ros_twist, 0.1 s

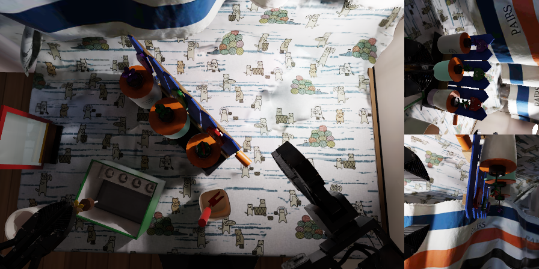R 199 -117 227, 81 58 -11, 4 15 99, 64. L 84 269 245, 75 -54 -38, -57 -82 4, 5. Camera 157 24 691, 15 2 -99, 2 -100 -1

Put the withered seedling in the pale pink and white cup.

right_twist: {linear: {x: 0.000, y: 0.000, z: 0.000}, angular: {x: 0.00, y: 0.00, z: 0.00}}
right_gripper: {position: 0.063}
left_twist: {linear: {x: -0.056, y: 0.209, z: 0.046}, angular: {x: 0.01, y: -0.01, z: 0.97}}
left_gripper: {position: 0.000}
